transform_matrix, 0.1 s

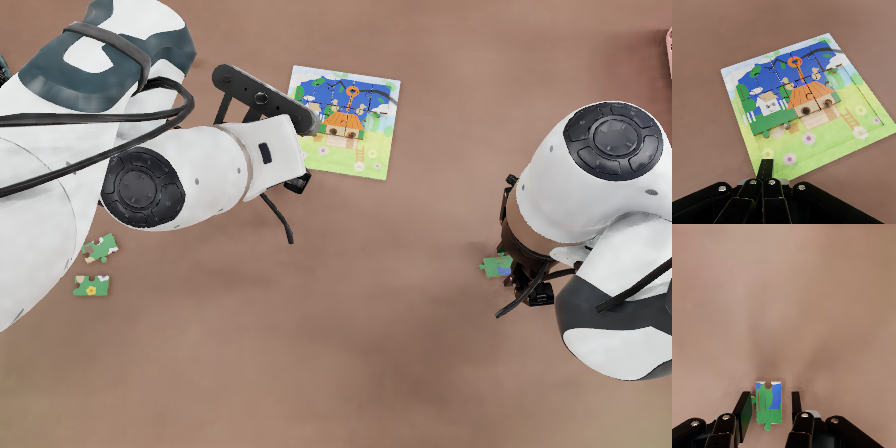R 245 -239 26, 2 -2 -100, -99 -15 -2, 38. L 386 46 20, 49 -26 -83, -52 -86 -3, 0. Camera -4 -24 866, 33 0 -94, 3 -100 1
right matrix: 0.152 -0.988 0.023 0.245 -0.988 -0.152 -0.017 -0.239 0.020 -0.020 -1.000 0.026; gripper: 0.038
left matrix: 0.703 -0.515 0.490 0.386 -0.445 -0.856 -0.263 0.046 0.555 -0.033 -0.831 0.020; gripper: 0.000

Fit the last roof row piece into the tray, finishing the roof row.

right matrix: 0.143 -0.989 0.039 0.250 -0.990 -0.143 0.009 -0.232 -0.003 -0.040 -0.999 0.028
left matrix: 0.703 -0.515 0.490 0.386 -0.444 -0.857 -0.263 0.046 0.555 -0.033 -0.831 0.020
